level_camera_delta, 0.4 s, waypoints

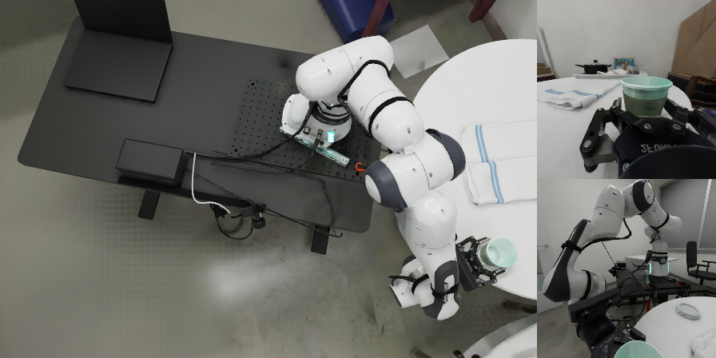R 677 1345 181, 93 0 37, 37 0 -93, 89. Camera 1391, -1 96 29, 100 1 0

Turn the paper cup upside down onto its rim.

R500500500500500500485
